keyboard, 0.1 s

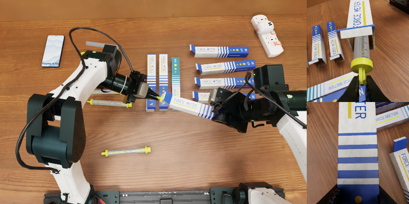R 189 641 186, -49 86 16, 31 0 95, 32. L -5 656 252, 90 38 -22, -31 18 -93, 7. Camera 801, -1 94 34, 100 1 0

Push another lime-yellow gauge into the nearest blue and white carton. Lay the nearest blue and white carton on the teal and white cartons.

R> x3 L> d2 r1 s1 k1 x4
